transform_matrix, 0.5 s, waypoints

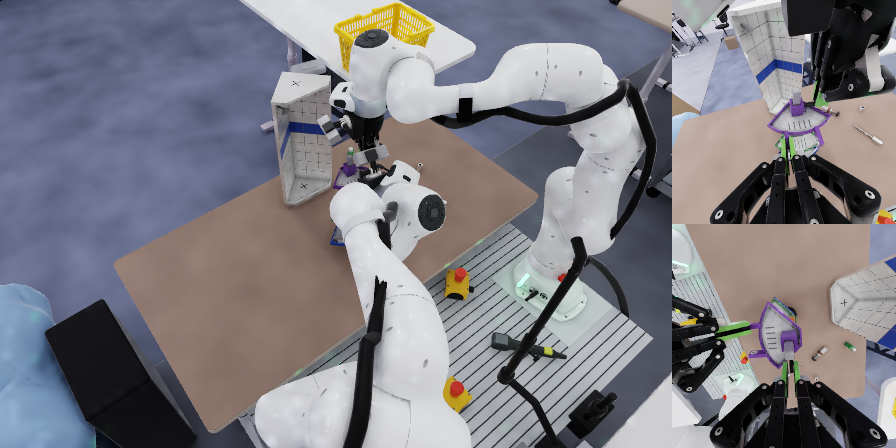R 414 -31 309, 4 -1 -100, 99 -17 4, 12. L 352 51 284, 79 -12 -60, -15 -99 1, 7. Camera -274 578 1171, 50 -38 -78, -60 -80 0
right matrix: 0.166 0.985 0.041 0.414 0.986 -0.166 -0.011 -0.031 -0.004 0.042 -0.999 0.309; gripper: 0.012
left matrix: 0.597 -0.148 0.788 0.352 -0.085 -0.989 -0.121 0.051 0.798 0.005 -0.603 0.284; gripper: 0.007

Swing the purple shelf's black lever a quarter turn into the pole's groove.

right matrix: 0.467 0.883 0.040 0.406 0.884 -0.467 -0.011 -0.028 0.009 0.041 -0.999 0.303; gripper: 0.008
left matrix: 0.605 -0.146 0.782 0.352 -0.088 -0.989 -0.117 0.051 0.791 0.002 -0.612 0.284; gripper: 0.000
